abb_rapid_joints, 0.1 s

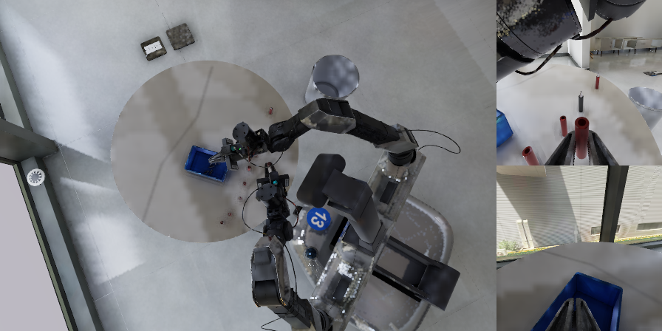R joints 41 121 -103 -14 -6 -20, 519 49 536, 66 59 -46, 67 -75 0, 3. L joints -54 104 -50 -44 11 21, 345 -33 521, 55 -67 -50, -77 -64 1, 11. Camera 313 165 1508, 9 -16 -98, -86 -51 0
T_ROB_R: MoveAbsJ [41.4,121.2,-103.3,-14.4,-5.6,-19.9], vmax, fine, tool0;
T_ROB_R: g_MoveTo 3.2;
T_ROB_L: MoveAbsJ [-53.9,104.0,-50.4,-44.1,11.2,21.0], vmax, fine, tool0;
T_ROB_L: g_MoveTo 10.5;

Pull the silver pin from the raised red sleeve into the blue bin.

T_ROB_R: MoveAbsJ [41.8,128.1,-111.4,-11.5,-10.3,-17.7], vmax, fine, tool0;
T_ROB_R: g_MoveTo 0.0;
T_ROB_L: MoveAbsJ [-54.2,104.0,-51.2,-43.2,11.6,21.0], vmax, fine, tool0;
T_ROB_L: g_MoveTo 0.0;
